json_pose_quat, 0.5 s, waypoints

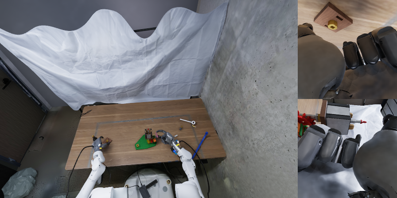R 448 -117 244, -6 95 30, -88 -19 44, 56, tips -76 -133 221, -75 -201 222, -31 -144 124, -10 -148 121, 4 -149 111. L 513 386 49, 39 -27 -88, 57 82 1, 78, tips -63 118 228, -63 210 229, -23 143 133, -4 147 129, 11 154 118. Camera -90 -40 1311, 67 -1 -75, -6 -100 -3
{"right": {"position": [0.448, -0.117, 0.244], "rotation": [0.396, -0.322, 0.496, 0.702], "gripper": 0.056, "thumb": [-0.076, -0.133, 0.221], "index": [-0.075, -0.201, 0.222], "middle": [-0.031, -0.144, 0.124], "ring": [-0.010, -0.148, 0.121], "little": [0.004, -0.149, 0.111]}, "left": {"position": [0.513, 0.386, 0.049], "rotation": [0.234, 0.291, 0.925, -0.070], "gripper": 0.078, "thumb": [-0.063, 0.118, 0.228], "index": [-0.063, 0.210, 0.229], "middle": [-0.023, 0.143, 0.133], "ring": [-0.004, 0.147, 0.129], "little": [0.011, 0.154, 0.118]}}

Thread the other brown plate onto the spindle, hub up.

{"right": {"rotation": [0.396, -0.323, 0.496, 0.702], "gripper": 0.058, "index": [-0.075, -0.200, 0.222], "ring": [-0.010, -0.148, 0.122], "little": [0.004, -0.150, 0.111]}, "left": {"position": [0.521, 0.387, 0.012], "rotation": [0.246, 0.278, 0.925, -0.077], "gripper": 0.080, "thumb": [-0.063, 0.119, 0.229], "index": [-0.063, 0.210, 0.230], "little": [0.011, 0.155, 0.117]}}
